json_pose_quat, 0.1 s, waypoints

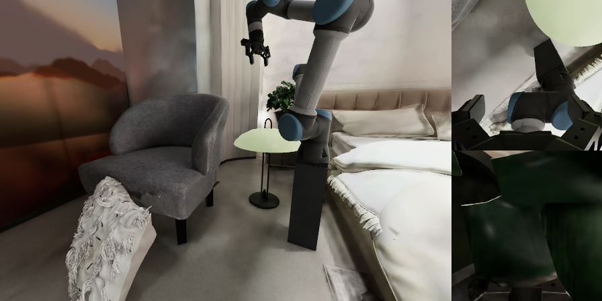R 249 -1022 620, 12 -36 -93, -90 -43 5, 14. L 302 222 869, -21 14 -97, -54 -84 0, 85. Camera -26 1219 664, 45 -86 -24, -88 -47 0
{"right": {"position": [0.249, -1.022, 0.620], "rotation": [0.121, 0.831, -0.522, 0.148], "gripper": 0.014}, "left": {"position": [0.302, 0.222, 0.869], "rotation": [0.038, -0.952, 0.279, 0.123], "gripper": 0.085}}

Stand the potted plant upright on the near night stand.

{"right": {"position": [0.234, -1.029, 0.602], "rotation": [0.091, 0.828, -0.528, 0.166], "gripper": 0.000}, "left": {"position": [0.301, 0.223, 0.868], "rotation": [0.037, -0.951, 0.281, 0.123]}}
